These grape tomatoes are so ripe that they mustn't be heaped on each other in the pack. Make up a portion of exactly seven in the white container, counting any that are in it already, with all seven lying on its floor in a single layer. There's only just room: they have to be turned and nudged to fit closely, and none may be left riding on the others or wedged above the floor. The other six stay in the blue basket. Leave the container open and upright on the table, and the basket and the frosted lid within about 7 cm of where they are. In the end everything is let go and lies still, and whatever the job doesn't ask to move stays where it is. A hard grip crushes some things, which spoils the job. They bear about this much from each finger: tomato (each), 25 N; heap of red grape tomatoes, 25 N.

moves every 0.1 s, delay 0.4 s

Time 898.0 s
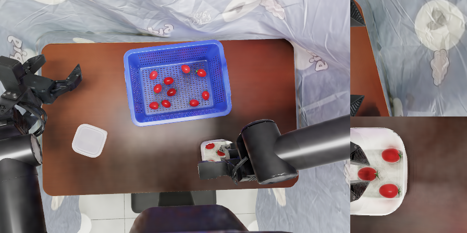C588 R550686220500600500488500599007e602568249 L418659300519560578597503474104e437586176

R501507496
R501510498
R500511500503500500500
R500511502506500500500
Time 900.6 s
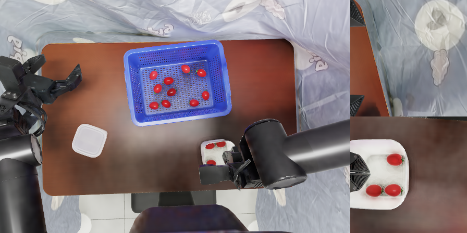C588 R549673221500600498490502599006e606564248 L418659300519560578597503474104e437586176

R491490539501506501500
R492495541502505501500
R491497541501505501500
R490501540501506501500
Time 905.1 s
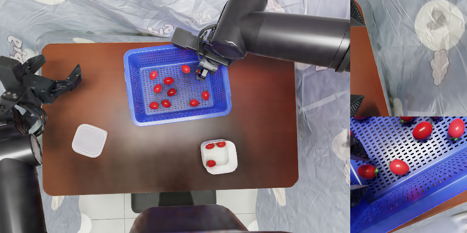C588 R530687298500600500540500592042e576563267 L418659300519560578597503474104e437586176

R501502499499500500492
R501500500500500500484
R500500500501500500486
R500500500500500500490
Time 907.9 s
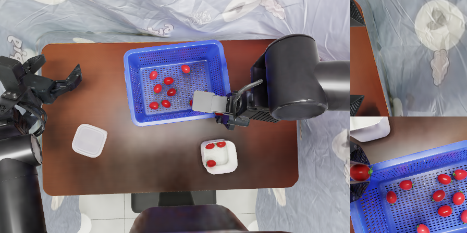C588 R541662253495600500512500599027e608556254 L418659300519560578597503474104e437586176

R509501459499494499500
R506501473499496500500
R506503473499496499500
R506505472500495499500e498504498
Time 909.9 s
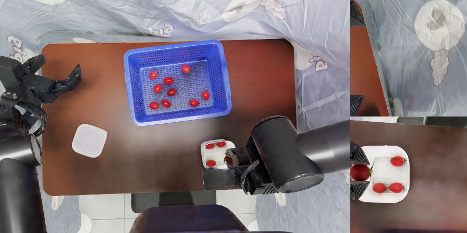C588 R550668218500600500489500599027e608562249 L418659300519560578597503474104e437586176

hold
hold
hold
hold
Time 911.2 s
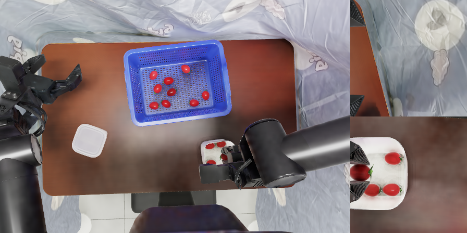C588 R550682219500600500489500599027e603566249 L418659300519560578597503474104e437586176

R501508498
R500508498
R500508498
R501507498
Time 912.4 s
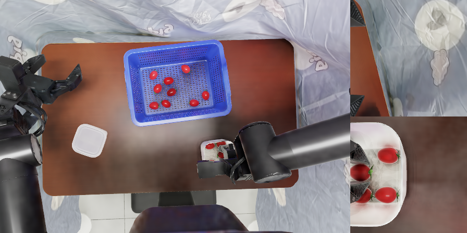C588 R550692218500600499489501599035e599569248 L418659300519560578597503474104e437586176

hold
R501487499
R501475500
R499482503500500500466
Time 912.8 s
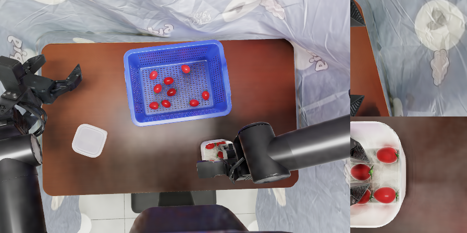C588 R550692218500600500489500599035e600569248 L418659300519560578597503474104e437586176

R498495506501500500466
R499501510501500500475
R498501514500500500494
R497503515
R497504512
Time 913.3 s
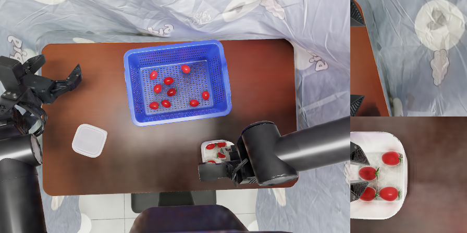C588 R550686218500600499489501599006e602567249 L418659300519560578597503474104e437586176

R499507507
R499510504
R500512500498499500500
R500511496494499500500
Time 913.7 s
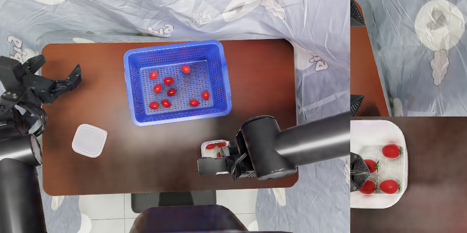C588 R550687222500600499489501599000e601567250 L418659300519560578597503474104e437586176

R502507493489500499500
R502503492487500498500
R501502496490499498500
R500501497495499499500
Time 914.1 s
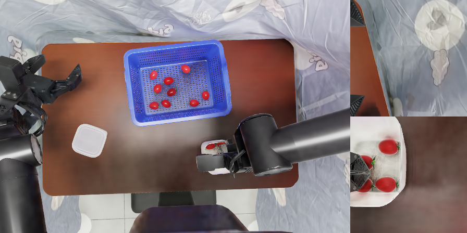C588 R550691221500600494489506599000e599567251 L418659300519560578597503474104e437586176

R501501496e501502497
R501501493499500500500e503502495
R501500491498501500500
R501500492
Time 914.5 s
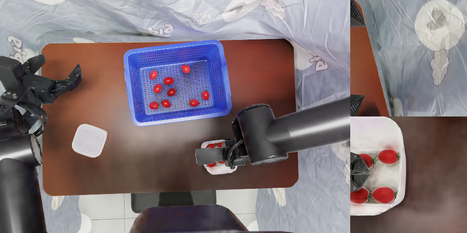C588 R550691218502598480489520597000e597567254 L418659300519560578597503474104e437586176

R501500493498500500500
R500500495
hold
hold
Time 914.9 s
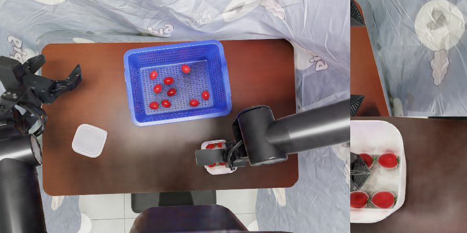C588 R551692216502598479489522597000e598567253 L418659300519560578597503474104e437586176

hold
R500487501507500500500
R499474503513501501500
R495459501514501502500
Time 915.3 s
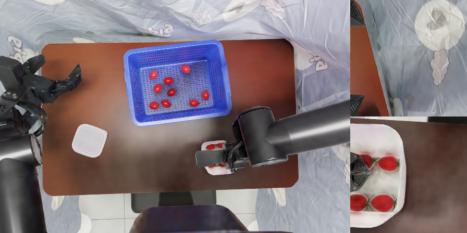C588 R551692215502597477489523597000e599567252 L418659300519560578597503474104e437586176

R495451505514501502500
R490462516507501503540
R489478525500500503540
R489485539500500503540
R490485540500500502526
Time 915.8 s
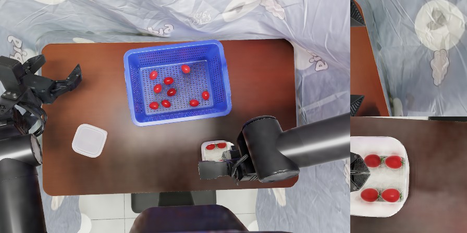C588 R550677218501600498490502599000e604565250 L418659300519560578597503474104e437586176

R490485540500500502514
R490486539500500502506
R489486540
R488487540501499501500
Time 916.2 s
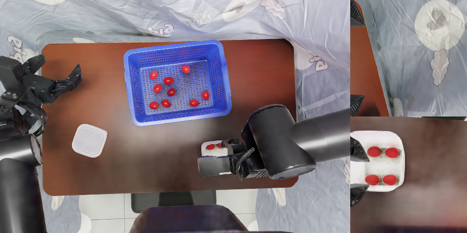C588 R546670227498600496490504599045e606559253 L418659300519560578597503474104e437586176

R489488540500499501500
R489491541
R489493543500500500500
R488494541
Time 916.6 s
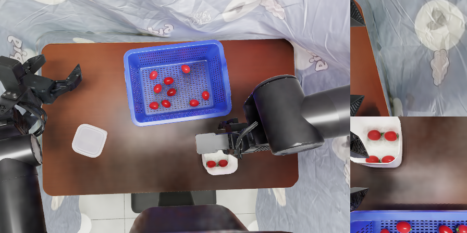C588 R543665240496600494489506599051e605553260 L418659300519560578597503474104e437586176

R489501542501500500500e488495511
R490508539500500499500e485500509
R491511535
R491519529499499499500
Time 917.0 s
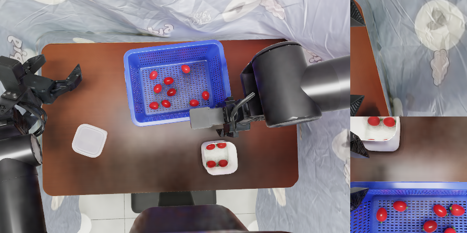C588 R539662254496600491488508599051e601548266 L418659300519560578597503474104e437586176

R494525523
R497525516499500498500
R499520510
R499517507499500498500
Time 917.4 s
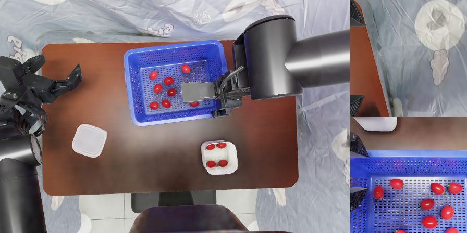C588 R534667268497599490488509599051e595548270 L418659300519560578597503474104e437586176

R500515504
R499513503
R500511502499500499500
R500509501
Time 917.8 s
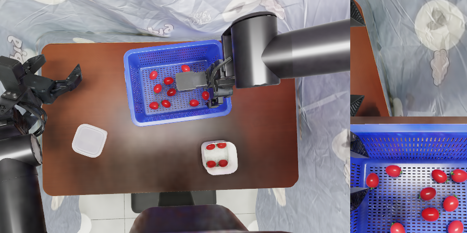C588 R534675273499599489488511599051e588551271 L418659300519560578597503474104e437586176

R499507501
R500507501500499499500
R499507501
R499507501
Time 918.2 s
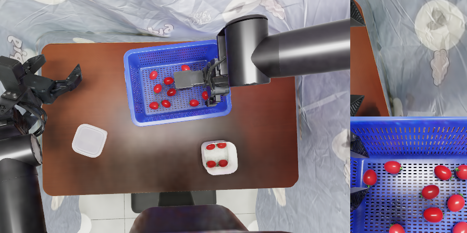C588 R533680275500599488488512599051e585553271 L418659300519560578597503474104e437586176

R500504500
R500502499
hold
hold
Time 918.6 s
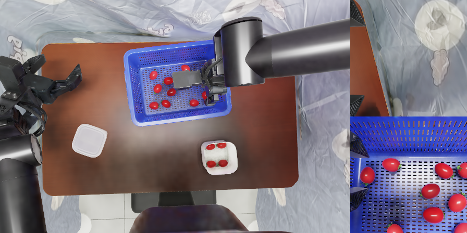C588 R533682275501599488487512598051e583554271 L418659300519560578597503474104e437586176

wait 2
R501509501
R501517501
R502520499
R501520498
R500515498
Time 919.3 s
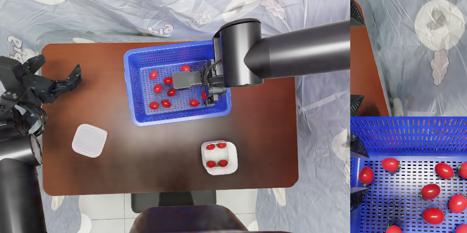C588 R533684276501599488487512598051e582556271 L418659300519560578597503474104e437586176

R501510498
R500505499499499499492
R501502499499499499492
R499500500500500500484
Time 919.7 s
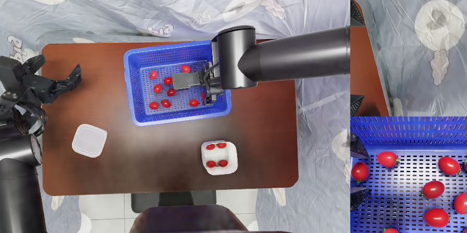C588 R533691276501599488487512598051e579559269 L418659300519560578597503474104e437586176

R501500500500500500485
R501500500500500500489
R501500500500500500495
hold
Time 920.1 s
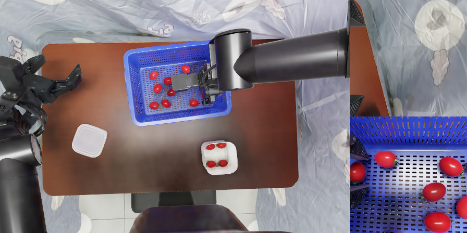C588 R533692275502599487486513598042e578560269 L418659300519560578597503474104e437586176

hold
hold
R500485499
R500470498
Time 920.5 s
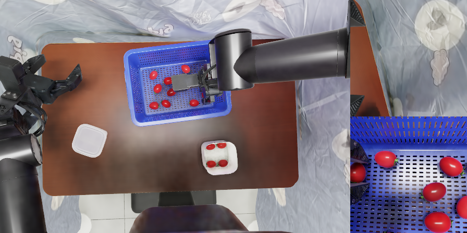C588 R533692275502599487487513598034e579559269 L418659300519560578597503474104e437586176

R500455497502500502500e529479504
R500449494503501504500e537477499
R503450482502501504500
R505453475502501504500
R507466470502501503500
R508478470502501502500
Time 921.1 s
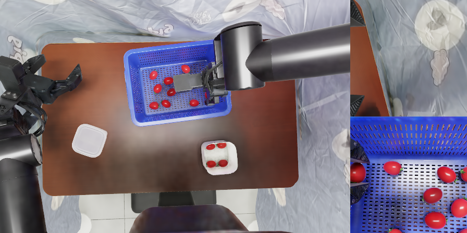C588 R534677272501599489487511598034e587554270 L418659300519560578597503474104e437586176

R507484469
R508490466501500501500
R508494465e517510480
R510497461500501501500
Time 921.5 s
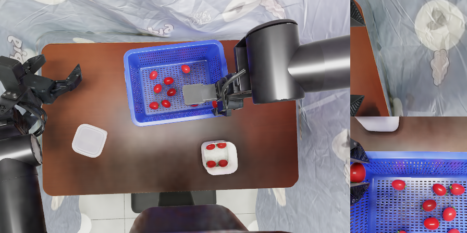C588 R538663261497600492488507599034e600549266 L418659300519560578597503474104e437586176

R509501463
R510504462500501499500
R510505462501500499500
R508507461500500499500
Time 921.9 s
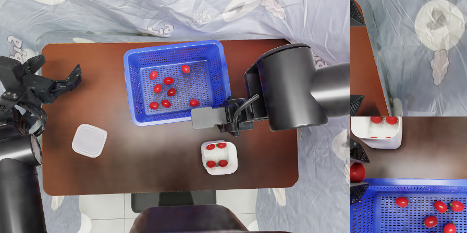C588 R541660249496600495488505599034e606552259 L418659300519560578597503474104e437586176

R510509464500501498500e502511487
R508509468e500509491
R507507477
R505506481500500499500
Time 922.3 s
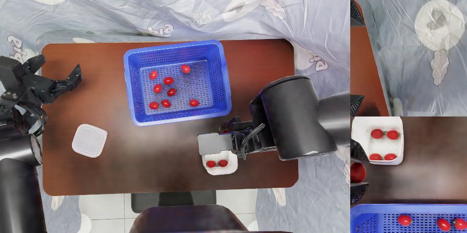C588 R545662236497600498489502599034e610556252 L418659300519560578597503474104e437586176

R505506485
R504506486500500499500
R503505490
R503504490e495502503
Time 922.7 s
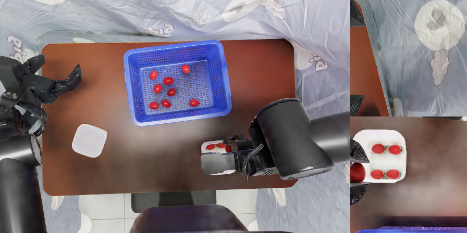C588 R548665226498600498490501599034e610560248 L418659300519560578597503474104e437586176

R502504493501500499500e495501505
R502503496
R501503495
R502503492
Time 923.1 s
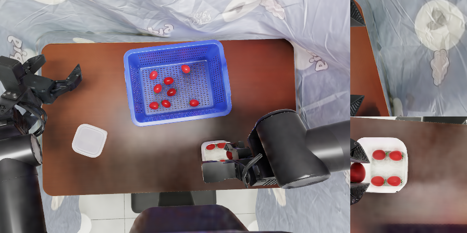C588 R549667221499600498490502600034e610562246 L418659300519560578597503474104e437586176

R501502496
R501501498e497501503
Re497500504
R500501502
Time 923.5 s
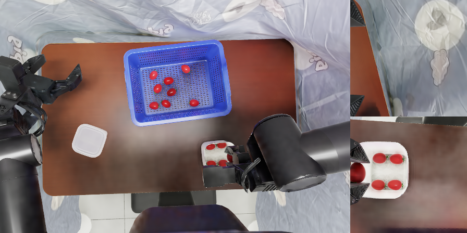C588 R550668219499600500490500599034e609562247 L418659300519560578597503474104e437586176

R499501502
hold
hold
hold
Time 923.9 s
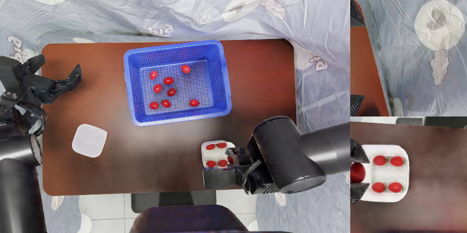C588 R550668219500600499490501600034e609562247 L418659300519560578597503474104e437586176

hold
R501515500500501499500
R502528500
R504525497
R504521495
R502521497500501500500
R502520497
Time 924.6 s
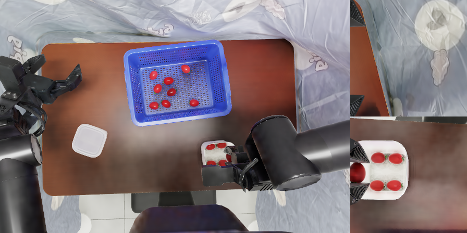C588 R550674220500600500491500600034e608563247 L418659300519560578597503474104e437586176

R503516496
R502512497
R501508497
R500507498
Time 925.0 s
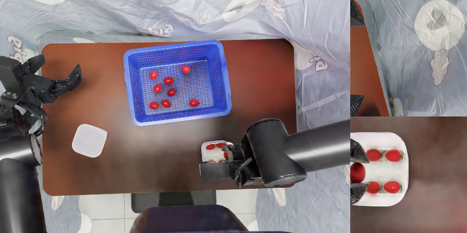C588 R551682219500600500492500600034e605566247 L418659300519560578597503474104e437586176

R500507497
R501507497
R501507497
R501506498
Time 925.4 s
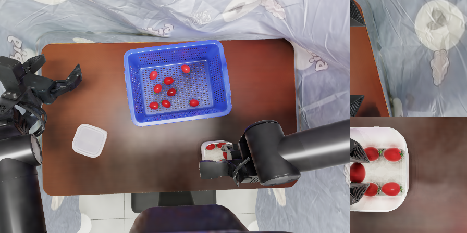C588 R551685219500600500492500600034e604567247 L418659300519560578597503474104e437586176

R500504498499500500510
R500503498499500500510
R500502499500500500508
hold
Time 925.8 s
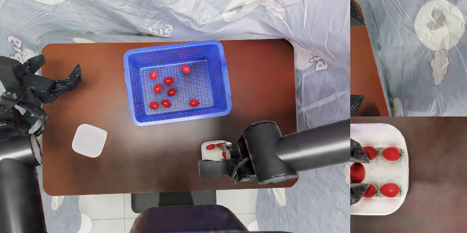C588 R551688219500600500492500600034e603568247 L418659300519560578597503474104e437586176

hold
hold
hold
R500487499
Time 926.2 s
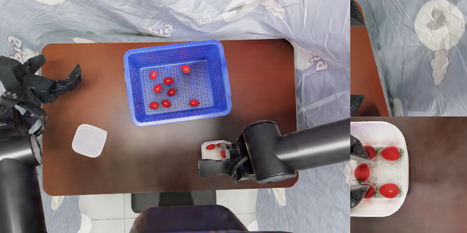C588 R551689219500600499492501600043e603568247 L418659300519560578597503474104e437586176

R499474499
R497459501
R495451503
R489464514501508502509
R484481526501516503509
R484488531501520502507
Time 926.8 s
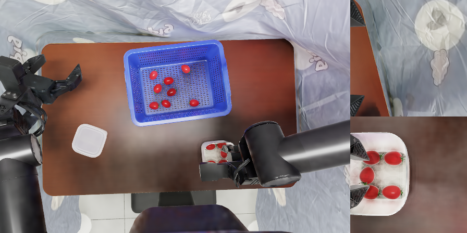C588 R551680218501600499492501600043e605566246 L418659300519560578597503474104e437586176

R486488530500520502500
R486488530500520502500
R487487530500519501500
R486486529500519501500
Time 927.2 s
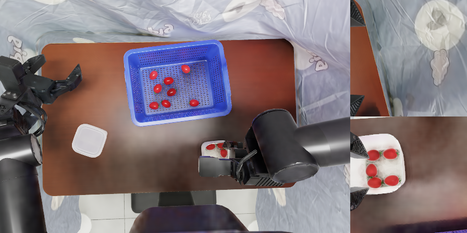C588 R546669224499600499509501600051e609563246 L418659300519560578597503474104e437586176

R487486530500520501500e502501496
R487487529500520501500e501502496
R487487528500520501500
R487488528500519500500
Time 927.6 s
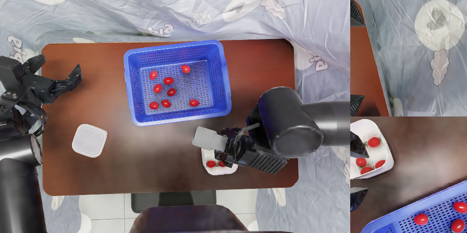C588 R540663235496600498536503593051e611562245 L418659300519560578597503474104e437586176

R485488530500519500500
R484492530500519501500
R484496532500519500500
R486505529500519499500
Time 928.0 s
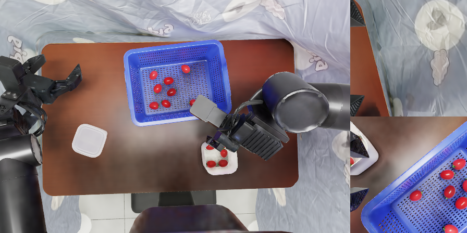C588 R535658245495600499561504580051e610563245 L418659300519560578597503474104e437586176

R485513527500519500500
R489521519499519500500
R491526515499519499500
R494530509498519498500
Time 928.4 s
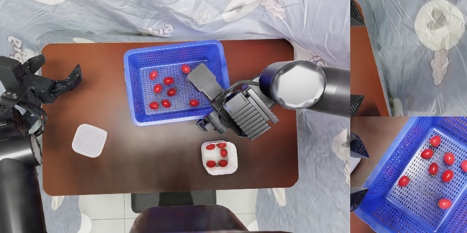C588 R528657257495600500580504560051e607565247 L418659300519560578597503474104e437586176

R495530507499518498500
R498519503499511499500e492513489
R498516501499509500500e493512489
R498517503500511500500
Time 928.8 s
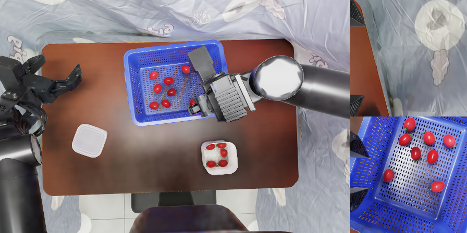C588 R524667264496600500593503536051e602570246 L418659300519560578597503474104e437586176

R498518501499511499500
R498513500499508499500
R499510501500507499500
R500509501500507500500
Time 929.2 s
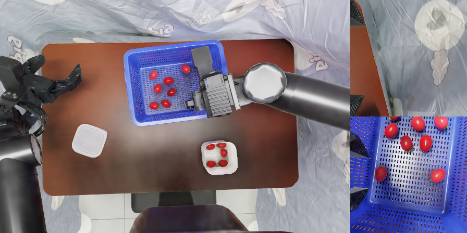C588 R524674266498600500598502520051e598575242 L418659300519560578597503474104e437586176

R500508500500506500500
R499507501500506500500
R498507500500506499500
R499507501500506499500
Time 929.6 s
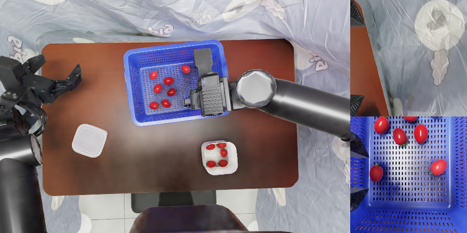C588 R523679266499600500600501509051e595577240 L418659300519560578597503474104e437586176

R499505500500504500500
R500502500
R500501500
hold
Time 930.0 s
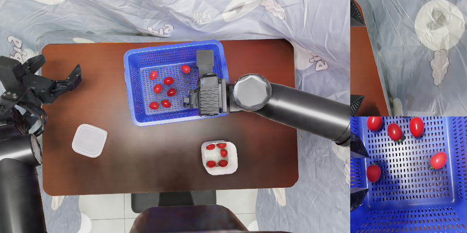C588 R523682267500600500600500501051e594579239 L418659300519560578597503474104e437586176

hold
hold
hold
R500508501500502500500
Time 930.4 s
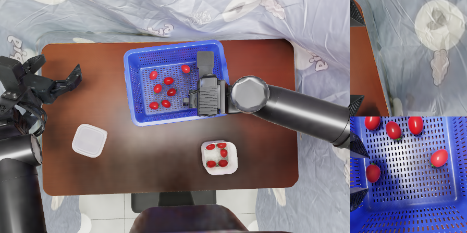C588 R523683267500600500600500500051e593580238 L418659300519560578597503474104e437586176

R500516500500503500500
R500520498
R500520497
R501515498
R501510498
R500505499499500500492
R499501499499500500492
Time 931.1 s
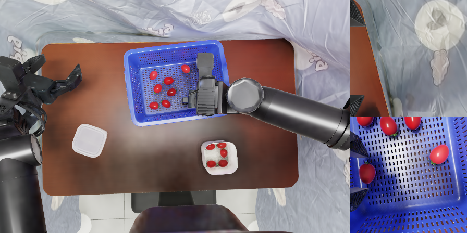C588 R523690267499600501600501497051e591581237 L418659300519560578597503474104e437586176

R500500500500500500484
R500499501500500500485
R500499500500500500488
R499499500500500500494
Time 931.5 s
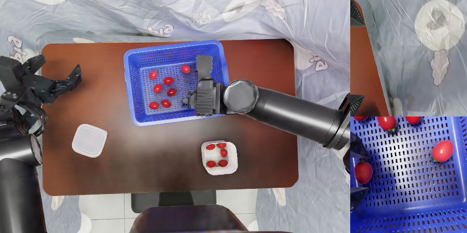C588 R523692267500600500600500497046e589582238 L418659300519560578597503474104e437586176

R500499500500500500495
R500500500500500500495
R500500500500500500495
R500488500500500500505
